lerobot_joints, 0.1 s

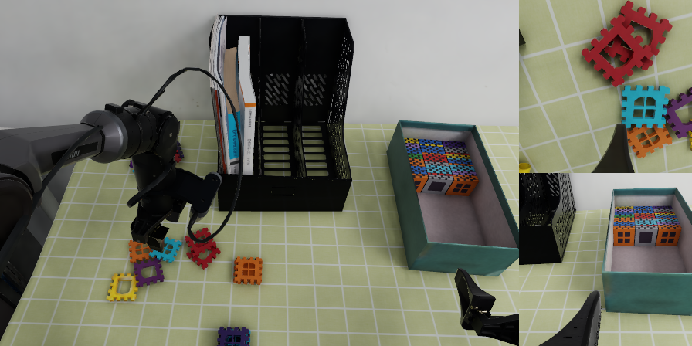R joints 1 -1 0 0 26 3, 169 -293 151, 93 3 -36, 1 -100 -5, 100. L joints -22 106 -66 0 62 83, 290 189 69, -9 7 -99, -97 24 11, 56. Camera -55 34 629, 65 -1 -76, 1 -100 1
{"right_j1.pos": 1.3, "right_j2.pos": -1.1, "right_j3.pos": 0.4, "right_j4.pos": 0.5, "right_j5.pos": 26.1, "right_j6.pos": 3.0, "right_grip.pos": 100, "left_j1.pos": -22.4, "left_j2.pos": 105.6, "left_j3.pos": -66.3, "left_j4.pos": 0.2, "left_j5.pos": 61.6, "left_j6.pos": 82.7, "left_grip.pos": 56}

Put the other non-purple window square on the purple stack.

{"right_j1.pos": 1.3, "right_j2.pos": -1.1, "right_j3.pos": 0.4, "right_j4.pos": 0.5, "right_j5.pos": 26.1, "right_j6.pos": 3.0, "right_grip.pos": 100, "left_j1.pos": -22.2, "left_j2.pos": 105.9, "left_j3.pos": -67.0, "left_j4.pos": 1.2, "left_j5.pos": 61.8, "left_j6.pos": 83.1, "left_grip.pos": 56}
